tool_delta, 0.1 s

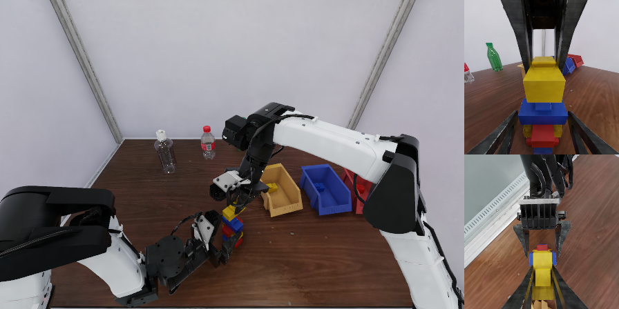R 6 420 299, -37 85 -37, -68 1 73, 25. L -8 488 286, 72 8 69, 69 0 -72, 70. Camera 575, 0 63 77, 100 0 0

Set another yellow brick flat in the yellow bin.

R468503481496497505475 L503500500500501500502
